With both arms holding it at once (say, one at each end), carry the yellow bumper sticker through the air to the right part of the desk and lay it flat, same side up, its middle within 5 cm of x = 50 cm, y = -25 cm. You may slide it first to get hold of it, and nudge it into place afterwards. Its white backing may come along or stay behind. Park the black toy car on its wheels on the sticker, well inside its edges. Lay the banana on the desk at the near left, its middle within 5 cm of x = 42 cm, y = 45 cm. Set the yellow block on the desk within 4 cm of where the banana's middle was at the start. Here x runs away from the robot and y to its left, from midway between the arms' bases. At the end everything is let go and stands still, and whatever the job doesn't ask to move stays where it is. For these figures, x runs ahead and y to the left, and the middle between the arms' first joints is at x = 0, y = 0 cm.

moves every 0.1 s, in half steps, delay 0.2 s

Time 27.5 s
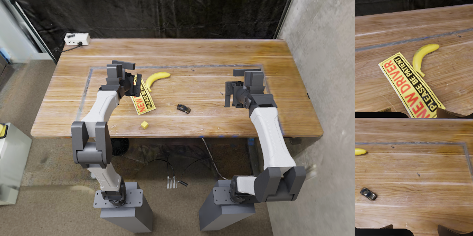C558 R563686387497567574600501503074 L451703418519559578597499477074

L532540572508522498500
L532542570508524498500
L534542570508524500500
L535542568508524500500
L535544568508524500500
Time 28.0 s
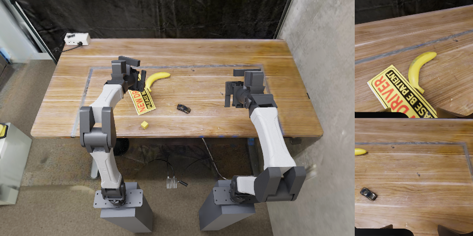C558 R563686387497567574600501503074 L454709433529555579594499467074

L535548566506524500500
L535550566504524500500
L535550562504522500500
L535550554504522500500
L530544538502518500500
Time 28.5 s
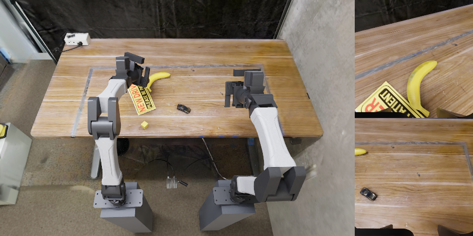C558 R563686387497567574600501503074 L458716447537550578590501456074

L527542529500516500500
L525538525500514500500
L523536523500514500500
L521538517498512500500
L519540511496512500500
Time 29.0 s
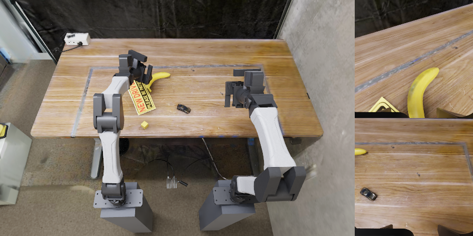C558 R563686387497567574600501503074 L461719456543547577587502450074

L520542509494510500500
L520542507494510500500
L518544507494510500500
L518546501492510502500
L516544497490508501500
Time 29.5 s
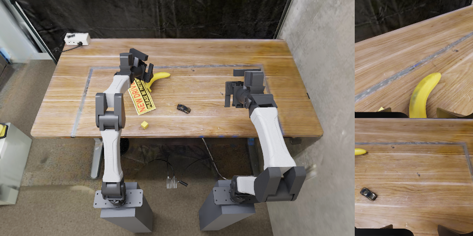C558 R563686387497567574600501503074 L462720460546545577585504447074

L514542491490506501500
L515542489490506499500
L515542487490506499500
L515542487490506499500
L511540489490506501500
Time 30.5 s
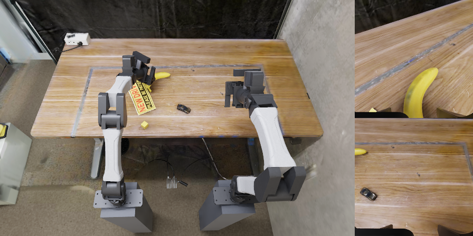C558 R563686387497567574600501503074 L465726460549548573582502443074

L496496502
L496496502
L496496502
L496496502
L498496500
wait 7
L505506510
L513514521500502500500
L520528537500504500500
L526544545500506502500
L527562529496506502500
L524572509492506502500
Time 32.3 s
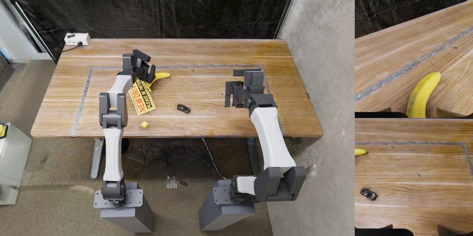C558 R563686387497567574600501503074 L465726464549545574582503443074

L516564497492504502500
L510548501
L508532504
L510530507
L510526509
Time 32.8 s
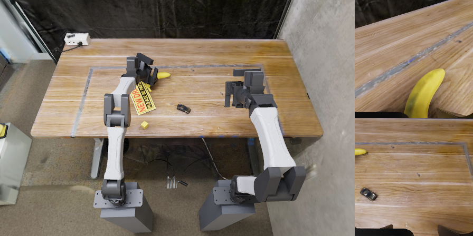C558 R563686387497567574600501503074 L468735466551548572581501442074

L510522509
L510512509504502500460
L509506510504502500460
L509504510504502500460
L510504509504502500461
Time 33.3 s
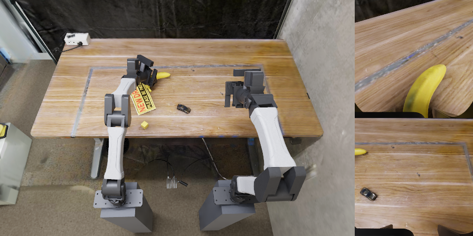C558 R563686387497567574600501503074 L468738466551549571581500442050

L508504506504502500466
L506504504502502500467
L504504502502502500467
L502506502
L498492498
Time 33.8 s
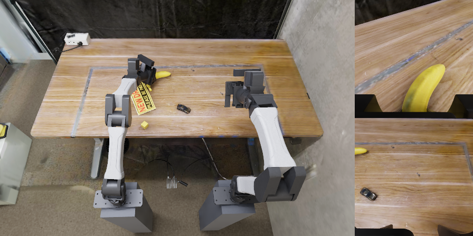C558 R563686387497567574600501503074 L469738467551547572581501441033

L498478494
L494460492
L493440490
L493428488
L493418488
L492418492
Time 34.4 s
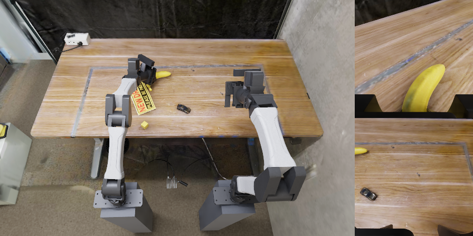C558 R563686387497567574600501503074 L469738467552548571581501441033

L492418496
L492422500506500500490
L492428500506500500490
L492430500506500500490
L492434500506498500490
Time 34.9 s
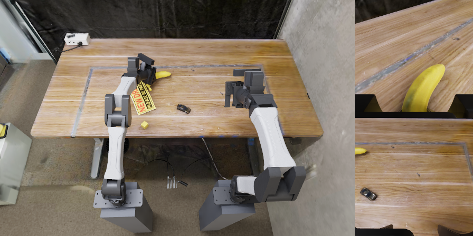C558 R563686387497567574600501503074 L469736465552550570580500441033

L492440500506498500490
L494450504506498500490
L496474502
hold
L498520496
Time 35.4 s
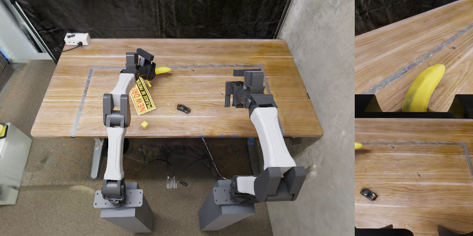C558 R563686387497567574600501503074 L469726466552547571580502440033

L498524496
L498522498
L498520498
L498520498
L498520498
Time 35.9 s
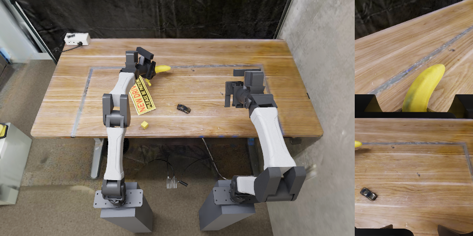C558 R563686387497567574600501503074 L469725466552547572580502440033

L498520498
L498518498
L498518498
L498518498
L498514500
L500512500
L500508502
L500504502
hold
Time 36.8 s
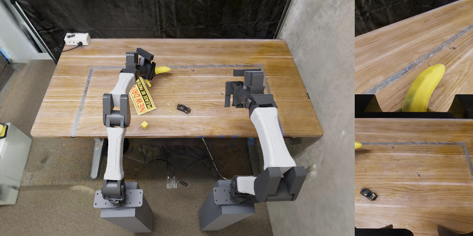C558 R563686387497567574600501503074 L469727465551548571581502441033

hold
L500494502
L500494502
L486462491502498500490
L473430481502494498490
L454430466502488498490
L438422457504484498490
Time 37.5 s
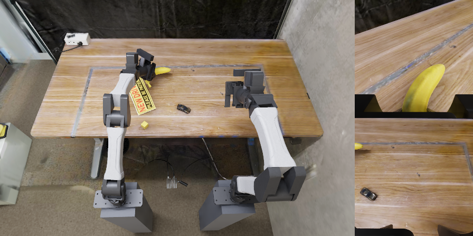C558 R563686387497567574600501503074 L469728465551549571581501441033

L428422458510480499490
L428426466516480499490
L432440468516480501490
L434448469516480501490
L436448469516480501490
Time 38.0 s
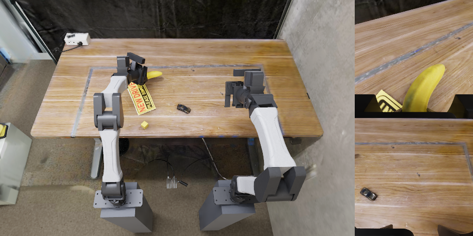C558 R563686387497567574600501503074 L457726454544553572586498449033

L434446469516480499490
L431442470518480499490
L431442470518480501490
L432444468518480501490
L434448467516482501490
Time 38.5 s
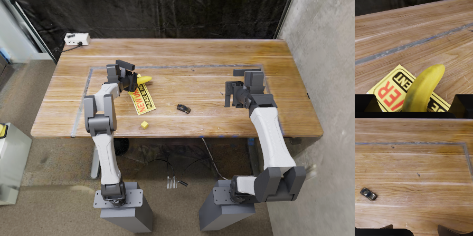C558 R563686387497567574600501503074 L444728445534554577592498460033

L434450467516482501490
L432452466516480501490
L432454464516480501490
L434454463514480503490
L434454463514482503490
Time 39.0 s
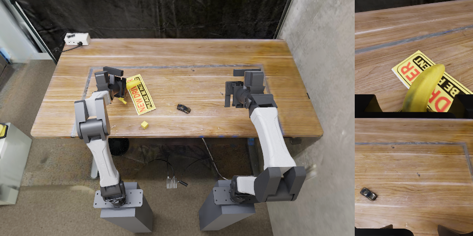C558 R563686387497567574600501503074 L430729435524553581596499472033

L434454463514482503490
L432456462514482503490
L432458462514480503490
L434460461514482503490
L434460461514482503490
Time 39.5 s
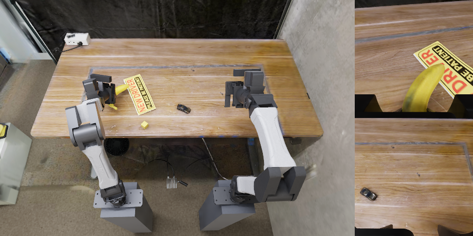C558 R563686387497567574600501503074 L417729426514553584599500484033

L434460461512482503490
L434460461512482505490
L436460461512482505490
L436462459512484505490
L436462459512484505490
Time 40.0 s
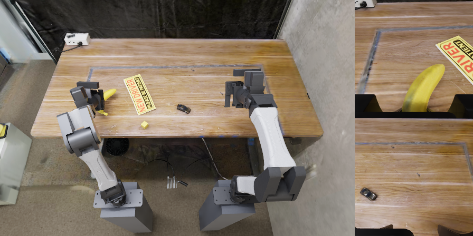C558 R563686387497567574600501503074 L403729417503552585600500497033

L434464457512484505490
L438464457512484505490
L440464459510486505490
L446480463510488505490
L455492472510492505490
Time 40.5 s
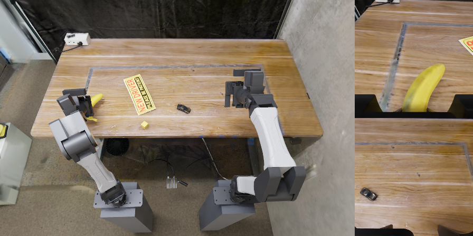C558 R563686387497567574600501503074 L389730407491552585599500511033

L475496481510498505490
L490504493510502505490
L500512504510504505490
L504520506508506504490
L504518504506506502490
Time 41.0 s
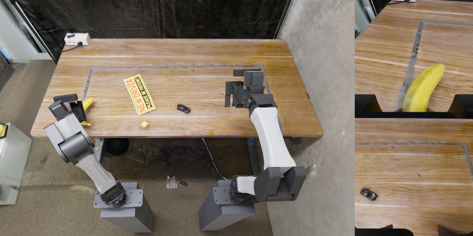C558 R563686387497567574600501503074 L382732401484550585598501519033

L504510504506506502490
L502502506508504504490
L500502506508504504490
L502504504506504504490
L502506504504504502490
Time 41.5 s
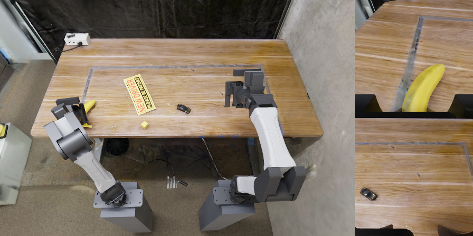C558 R563686387497567574600501503074 L382737401484550585598501518033

L504506502504504502490
L502504502504504502490
L504504500
L506504498
L506504498502504500530
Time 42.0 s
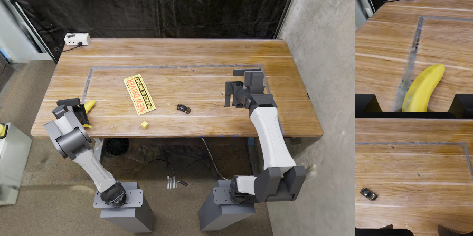C558 R563686387497567574600501503074 L381738402483549586598501518033

L506504496500504500530
L506504496500504500528
L506502496500504500509
L506500498
L504500498
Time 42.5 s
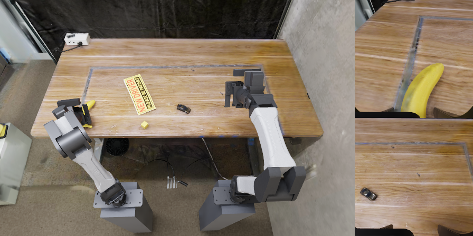C558 R563686387497567574600501503074 L381739402484548586598502518063

hold
hold
hold
hold
hold
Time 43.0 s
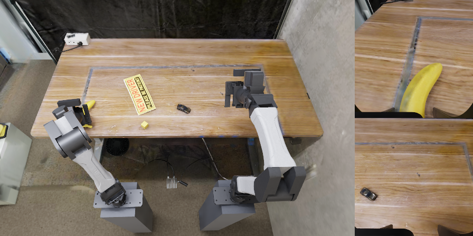C558 R563686387497567574600501503074 L382739402485548587599502516062

hold
L502474496
L502446494
L503424490
L498406494
L494402498504508504500
L494404500502516504500
L516422497502522504500
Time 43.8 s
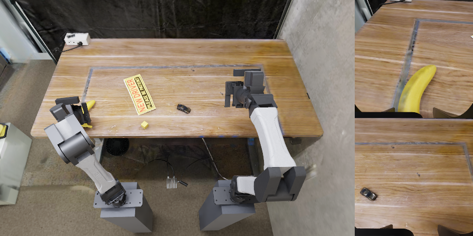C558 R563686387497567574600501503074 L384731399486550586599500516062

L540440492500526504500
L567466489498528504500
L577484488498528502500
L587500488498528502500
L587504488498528502500
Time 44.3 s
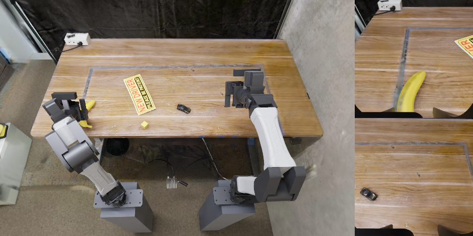C558 R563686387497567574600501503074 L388721397496549587600502503062

L583500490500526504500
L578492494502526504500
L576490496504526506500
L576490496504526504500
L576492494504524504500
